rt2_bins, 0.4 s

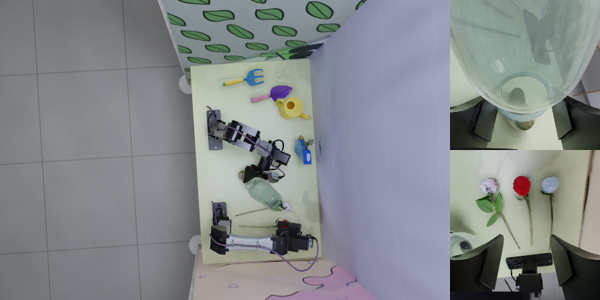R 275 -262 200, 33 -5 -94, -16 -99 0, 69. L 161 -36 64, -41 -90 -16, -72 21 66, 71. Camera -18 110 2007, 3 1 -100, 100 -6 3

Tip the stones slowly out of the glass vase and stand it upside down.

0 128 128 128 128 128 128 50 135 124 126 110 94 126 167
